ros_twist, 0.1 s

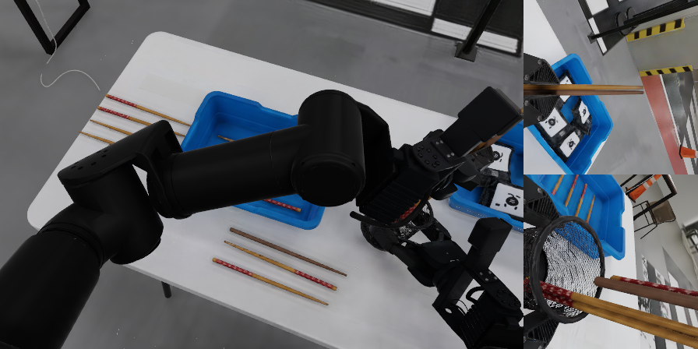R 515 -55 94, 64 66 -41, 55 -75 -36, 86. L 574 -122 276, 73 -46 -50, -56 -83 -5, 14. Camera 136 43 835, 42 18 -89, 40 -92 0

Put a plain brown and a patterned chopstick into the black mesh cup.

right_twist: {linear: {x: 0.000, y: 0.000, z: 0.000}, angular: {x: 0.00, y: 0.00, z: 0.00}}
right_gripper: {position: 0.045}
left_twist: {linear: {x: -0.009, y: 0.018, z: -0.065}, angular: {x: -0.02, y: -0.02, z: 0.01}}
left_gripper: {position: 0.000}
